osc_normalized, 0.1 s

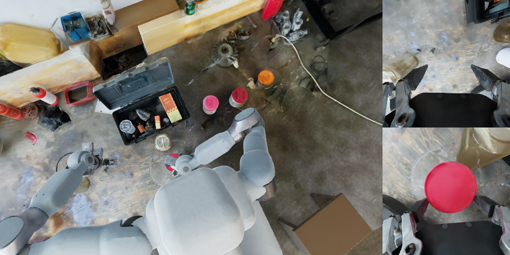R 195 29 115, 14 14 -98, 70 -71 0, 96. L 339 362 232, 0 -1 -100, -27 -96 1, 100. Camera 101 -19 1476, 18 -9 -98, -42 -91 0

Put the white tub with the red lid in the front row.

[0.007, 0.091, 0.003, 0.001, -0.004, 0.005, -0.39, -0.005, 0.077, -0.001, -0.005, 0.002, -0.001, -1.00]
